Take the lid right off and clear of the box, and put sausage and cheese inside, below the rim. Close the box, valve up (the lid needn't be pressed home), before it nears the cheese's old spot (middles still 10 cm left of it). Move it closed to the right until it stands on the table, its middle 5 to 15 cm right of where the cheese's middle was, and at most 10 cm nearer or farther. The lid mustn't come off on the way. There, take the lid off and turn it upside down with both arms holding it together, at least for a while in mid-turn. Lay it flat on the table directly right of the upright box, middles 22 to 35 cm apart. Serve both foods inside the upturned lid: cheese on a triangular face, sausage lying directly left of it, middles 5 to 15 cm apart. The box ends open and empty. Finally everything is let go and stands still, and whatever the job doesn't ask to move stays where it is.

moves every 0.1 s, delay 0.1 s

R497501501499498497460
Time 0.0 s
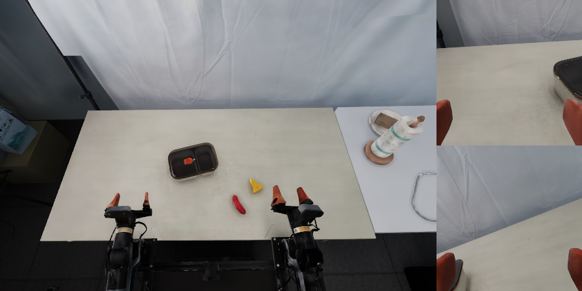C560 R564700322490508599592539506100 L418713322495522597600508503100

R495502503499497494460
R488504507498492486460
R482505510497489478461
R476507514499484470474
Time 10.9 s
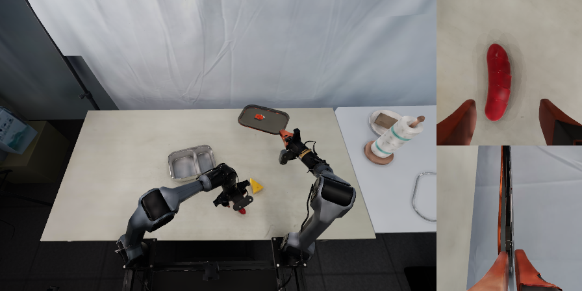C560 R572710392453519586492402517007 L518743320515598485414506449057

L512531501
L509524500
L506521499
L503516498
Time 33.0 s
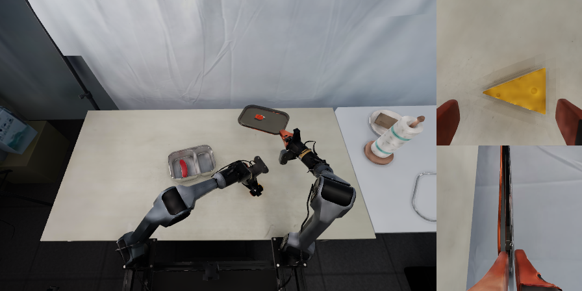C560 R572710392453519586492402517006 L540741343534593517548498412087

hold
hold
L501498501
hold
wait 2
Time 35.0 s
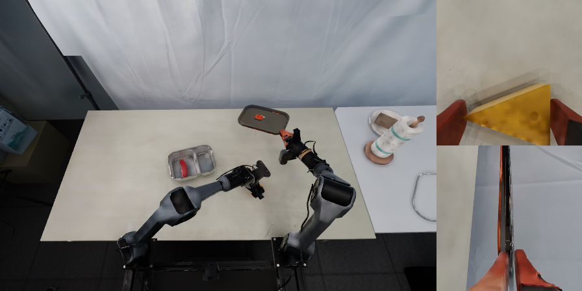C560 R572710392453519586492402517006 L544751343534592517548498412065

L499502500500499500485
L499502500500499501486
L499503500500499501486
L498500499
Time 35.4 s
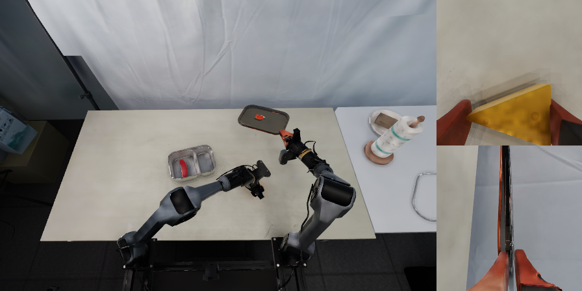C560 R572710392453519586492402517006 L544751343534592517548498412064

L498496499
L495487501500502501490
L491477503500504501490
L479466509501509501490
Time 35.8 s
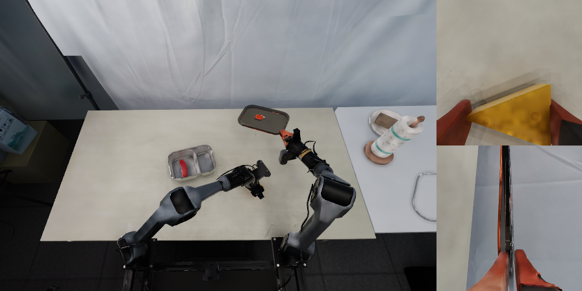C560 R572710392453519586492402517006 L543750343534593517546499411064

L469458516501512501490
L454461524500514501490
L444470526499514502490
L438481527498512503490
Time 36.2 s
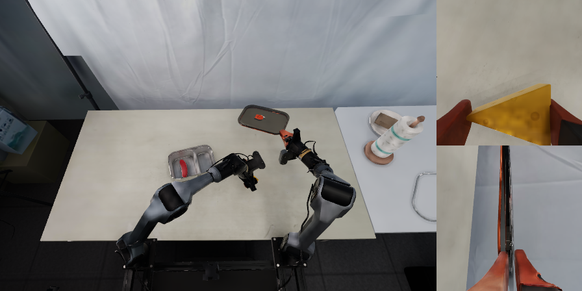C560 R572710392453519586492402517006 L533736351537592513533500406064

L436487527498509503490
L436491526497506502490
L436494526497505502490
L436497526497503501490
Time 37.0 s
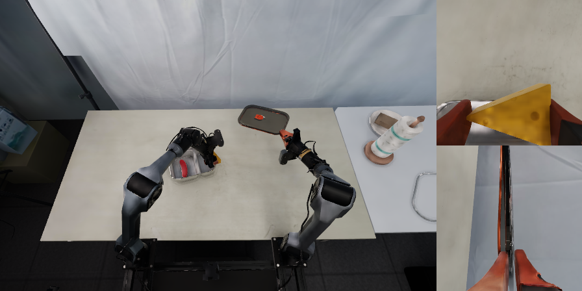C560 R572710392453519586492402517006 L493731373538592509526499403064

L473501505
L486501499497500500490
L494502494497500500490
L497502493497500500490
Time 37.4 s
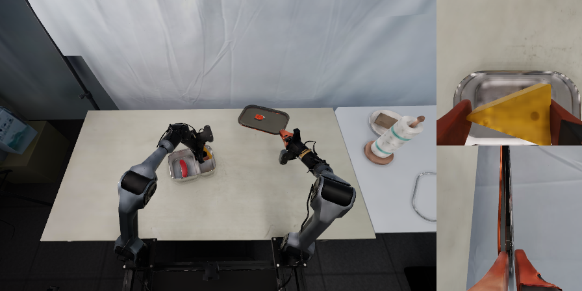C560 R572710392453519586492402517006 L487730376538592510526499403064

L498502492497500500490
L498501493497500500490
L498501493497500500490
L498501493
L498501493
L498501493
L498500495
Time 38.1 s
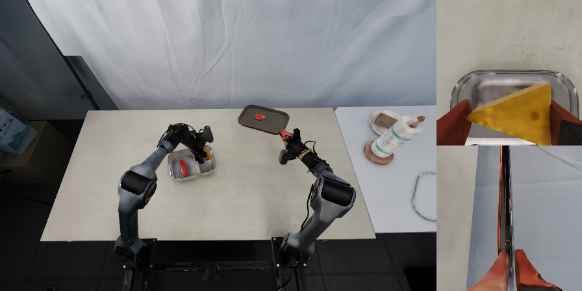C560 R572710392453519586492402517006 L487731375538592508526498403064

L499500497
hold
hold
hold
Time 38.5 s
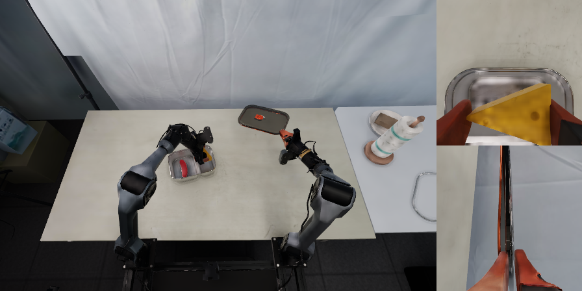C560 R572710392453519586492402517006 L487731374538592507525497403064

L499504499
L500508499
L500518499
L501526500501501500490
L502534501
L502539501
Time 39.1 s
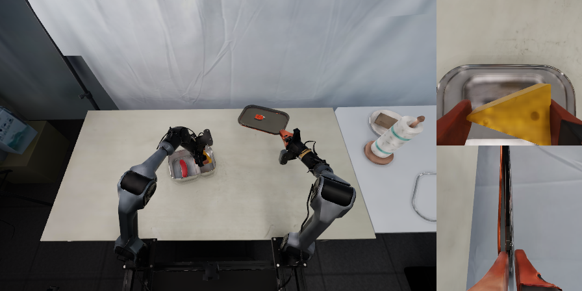C560 R572710392453519586492402517006 L486737373538592507525496403064

L502538501
L501533502
L501525502
L502520502
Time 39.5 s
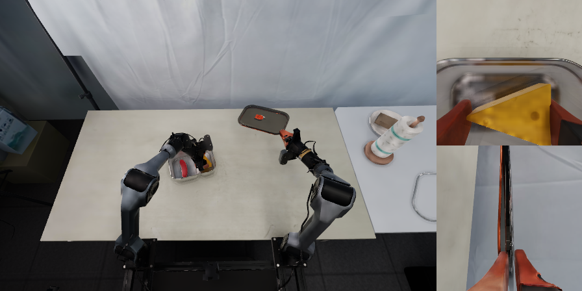C560 R572710392453519586492402517006 L486746373539592506525496403064

L502514501
L501511501
L501509500500500500514
L501508500500500500513
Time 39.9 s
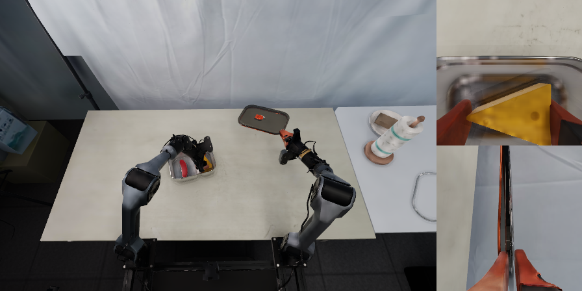C560 R572710392453519586492402517006 L486749373539592507525497403067

L501507500500500500509
L501507500
L501507500
L500507500
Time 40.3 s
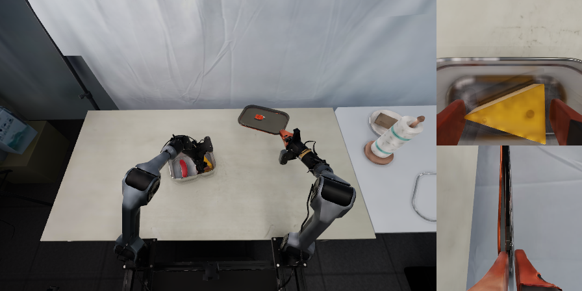C560 R572710392453519586492402517006 L486748373539592507525497403076

L500504500
L500501500
L501490500
L501479499
L500464501500498501500
L498454503500496502500
L492455507500488503500
L486461509499481504500
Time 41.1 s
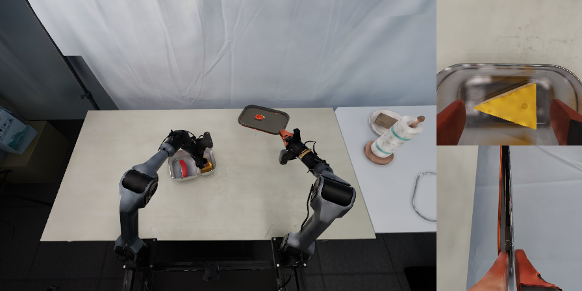C560 R572710392453519586492402517006 L486736373538592508529496404076

R495499497500499500494 L476472515499471505500
R490498494500498500494 L469479522500464505500
R476497486499494500494 L462485530501460504500
R463497479498491500494 L459489535502459503500
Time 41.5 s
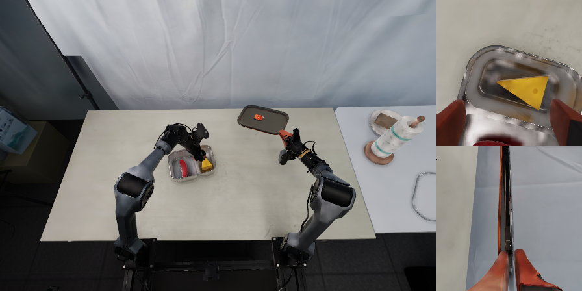C560 R570710390452519586492402517006 L478728378528594518560497420076

R449496472498488499494 L457492539504458502521
R440497467497485499494 L456494541505458501521
R436498466497483499494 L457499542506458500511
R436500466497482499494 L457503543506459500500
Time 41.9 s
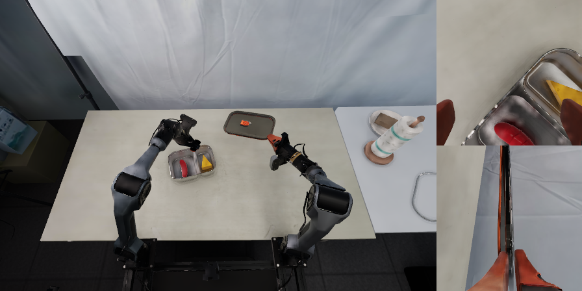C560 R551707382440520577488402516006 L464726390515594531590500456096

R436502468497482498494 L460508540507459499500
R435503469497481498494 L463510538508459499500
R435506473497480498494 L471512532508463498500
R435508475496480497494 L477513527508466498500
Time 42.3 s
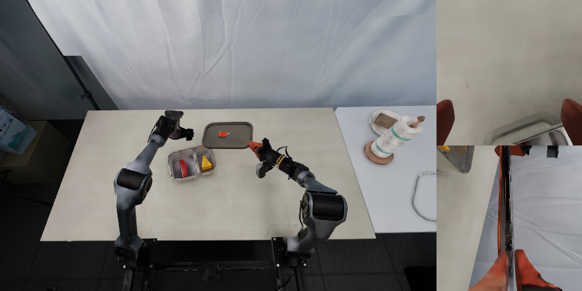C560 R528707372424522562483402514006 L452729400499592539600502500096

R434511480497480496494 L485511520507475499500
R434513486497481496494 L491508515506482500500
R440517492497483496494 L497503510505491500500
R447519496496485496494 L499500508504496500500
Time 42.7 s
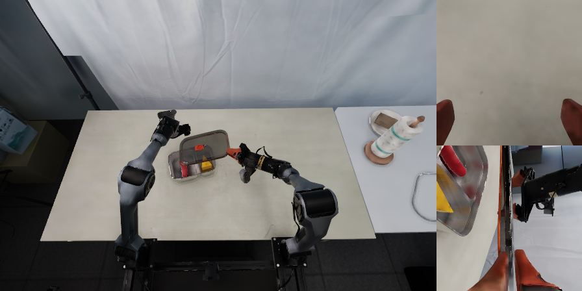C560 R505709365413525542477403511006 L447733404489591541597501525096

R462517500497490496494 L502499507503499501500
R474514502497494497494 L502500506
R488511503498497497494 L502500506
R496508503 L502500506
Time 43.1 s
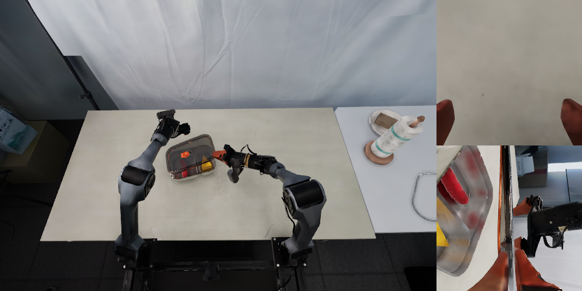C560 R494712365410528533474404510006 L447732404489590542597500526096

R500506502 L503500505
R500506502 L503500505
R500506502 L502501505
R500505502 L502501505
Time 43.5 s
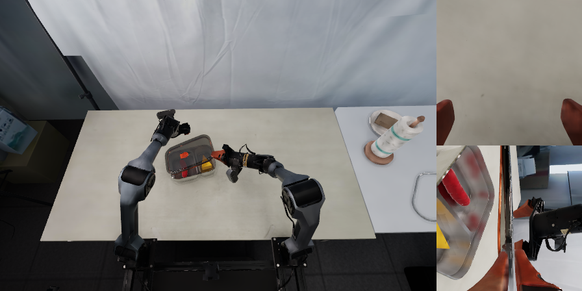C560 R494713365410529533473404510006 L447732404489590542597500526096

R500505502 L502501505
R500505501 L502500505
R500505501 L502501505
R500506501 L502500504
R501506501 L502500504
R501505501 L502500504
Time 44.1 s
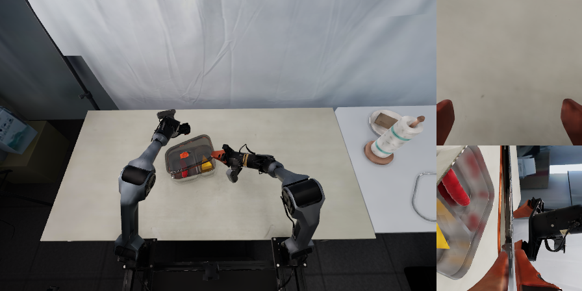C560 R494713365410529533473404510006 L447733405488590542597501526096

R501505502 L502500504
R501506502 L502500504
R501505501 L502499504
R501505502 L502499503
R501505502 L502499502
R501505501 L501500502
R501505502 L501500502
R501505502 L501500502
R501505502
R501505502
R501505502
R501505501
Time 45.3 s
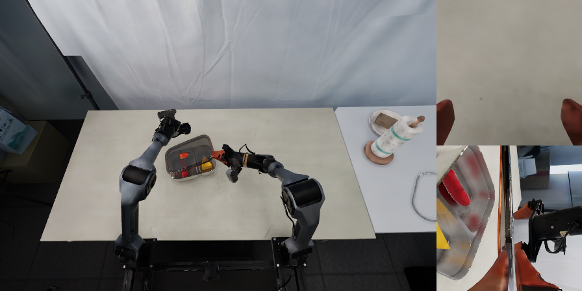C560 R494713365410529532473404510006 L447733405488589543597501526096

R501503501
R501502501
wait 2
R501503500
R502505500500501501494
R503510499
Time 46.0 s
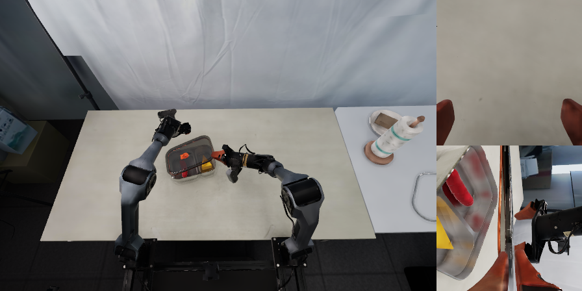C560 R494714365410530532472405511006 L447733405488589543597501526096

R503514498
R504517498
R504518498
R505518497
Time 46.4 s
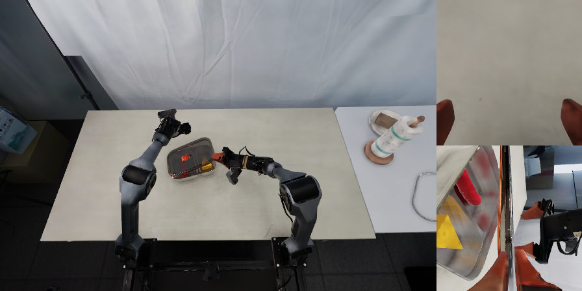C560 R495719365410530532472405511006 L447733405488589543597501526096

R505519497
R505523497
R505527497
R505529496
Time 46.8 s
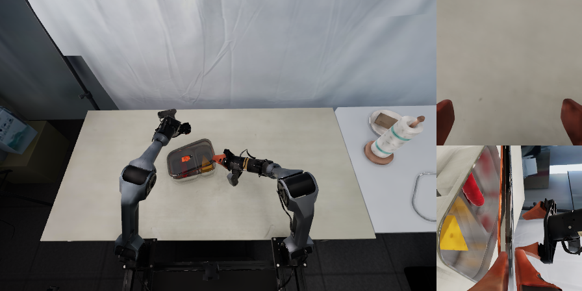C560 R495723365409527533475404510007 L447733405488589543597501526096

R505529496
R505529496499501497494
R506532496499501496494
R506534496498501495514
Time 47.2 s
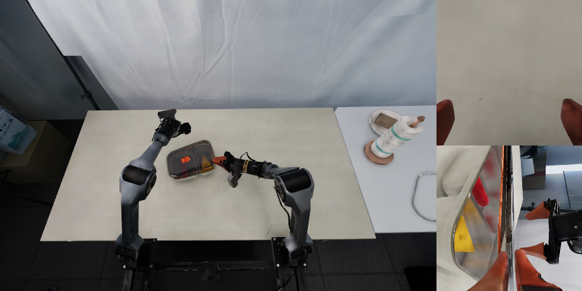C560 R495726365409523533478403508007 L447733405488589543597501526096

R506537495497501494507
R505535495497501495500
R504526497499501497500
R502518497
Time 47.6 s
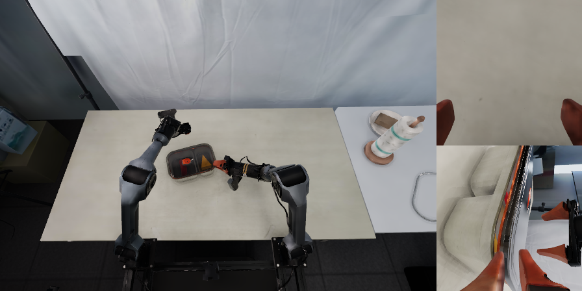C560 R496736365410528533474404510013 L447733405488589543597501526096

R502515496
R502514496498501498511
R502514495498501497511
R503516495497501496506
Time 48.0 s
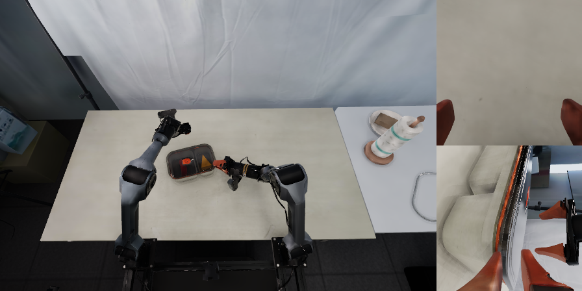C560 R496735365409524534477403507022 L447733405488589543597501526096

R504518495497501495500
R503519495496500495500
R503519495496500495500
R505518494496501495500
R506518494496501495500
R510517492496501495500
R514515490496500495500
R522508488496500495500
R527501486497500495500
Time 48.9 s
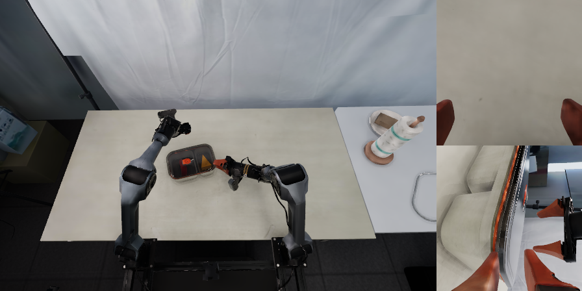C560 R499736364410526534476403509023 L447733405488589543597501526096

R528486484498500497505
R529475484499500498505
R527474484
R526476484
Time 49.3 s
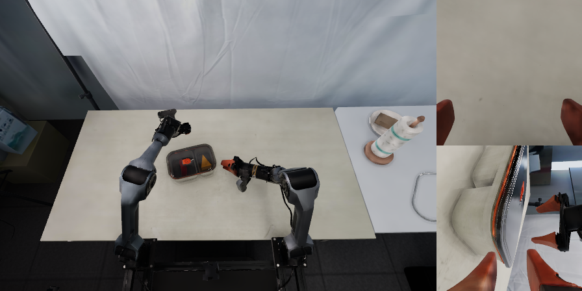C560 R507728361410527535475404509027 L447733405488589543597501526096

R519485486
R514491488
R507498491
R504501493
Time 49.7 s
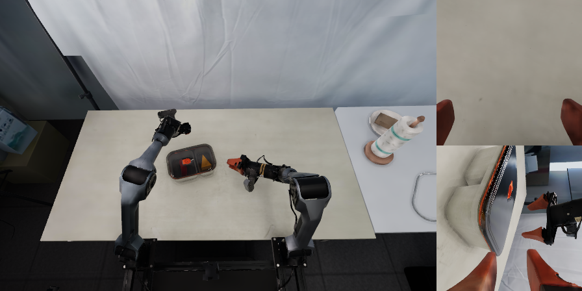C560 R512722359410527534474404509027 L447733405488589543597501526096

R502503494
R502504494
R502504494
R502503494
R502503494
R502503495
R502504495
R502504495
R502504495
R502504495
R502504495
R502503495
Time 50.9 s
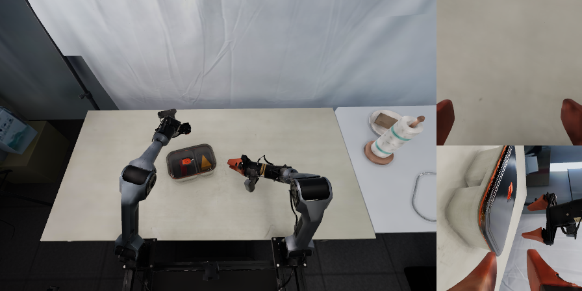C560 R512723359410528534474404510027 L447733405488589543597501526096

R501502497
R501501499
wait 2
R503499499498502501500 L504503499498501499500
R506497499495505502500 L508506498497500499500
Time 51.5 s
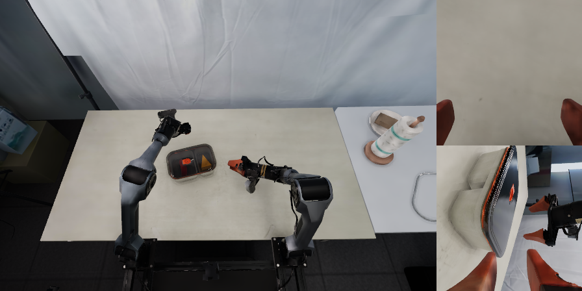C560 R513723358410528534474404511027 L447733406488589544597501526096

R512492497489511506500 L519515494493500498500
R518487497484516510500 L528524490488500497500
R524482497479522515500 L535532485485500496500
R528478498477526518500 L537536481484500496500
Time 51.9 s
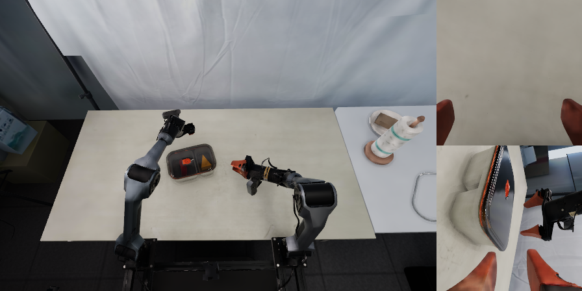C560 R518719356413526542485405528027 L455738405490593537597500525096

R530476498476527522500 L530532477487501497500
R531476498477528524500 L524526474490501498500
R531475498478527526500 L519516471493504498500
R530475498479526528500 L517511467494506499500
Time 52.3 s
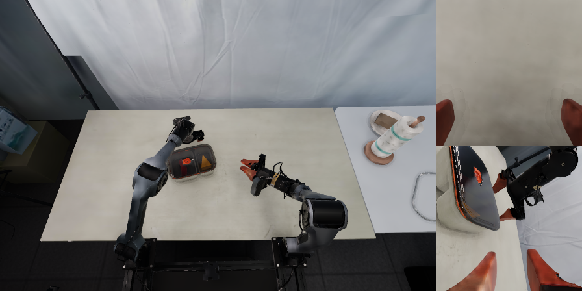C560 R528712354423519561519416551027 L464748398492596526597502523096

R530474498481525530500 L519504464494511498500
R529474497482524531500 L521500460494515498500
R529474497484522533520 L520501460493516499500
R529474498485521535520 L517502462492514499500
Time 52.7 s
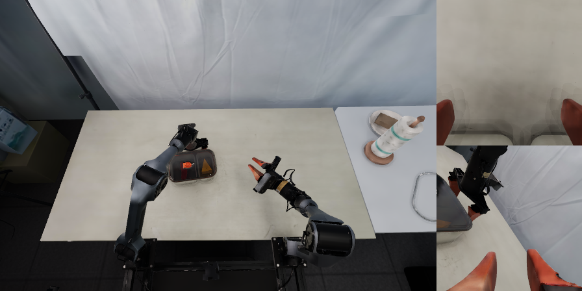C560 R537704352437510577558440556037 L470748388497597522599501510096

R528474498487519537511 L511502472494510500500
R527473497488517539500 L506502479495506500500
R525473497490515540500 L502498488496503500500
R524473497491513541500 L501494494497502500500
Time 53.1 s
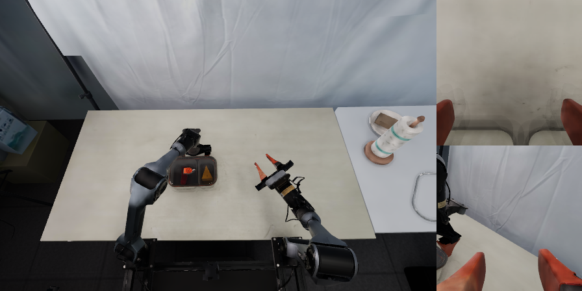C560 R545695350451498587585478547047 L473748383499598519600501502096

R523474497492510541500 L499483499498505500500
R521474496493508542500 L499472504499508499500
R518474496494505542500 L494462504501517500500
R517474496495503542500 L489456502503524500500
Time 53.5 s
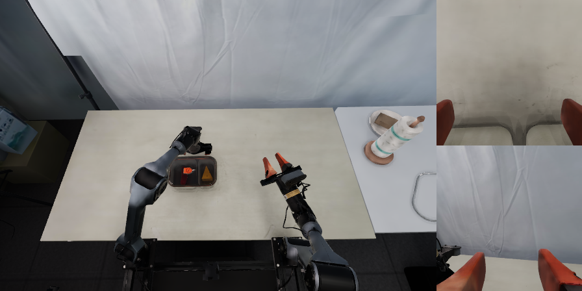C560 R552687349465485592590523538047 L474742384501598519600501493096

R516475496496501542500 L478457495503531502500
R515475496497499543500 L471460488503536503500
R513475497498497543500 L461470477501538505500
R512475497498496542500 L453479470500539506500
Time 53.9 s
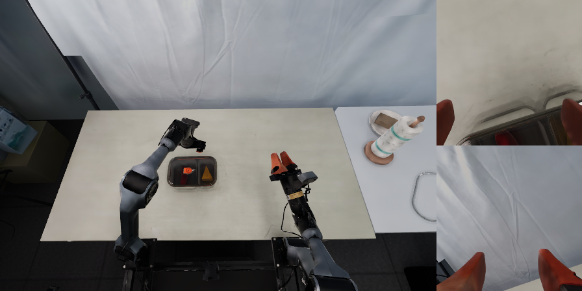C560 R555679347475475593569563536047 L466728382506597522590504457096

R510476497499495538500 L448489466499539507495
R508477498500494535500 L445495464499539507495
R506481499501495526500 L445503461497539506500
R504484500501497518500 L446509460496538506500
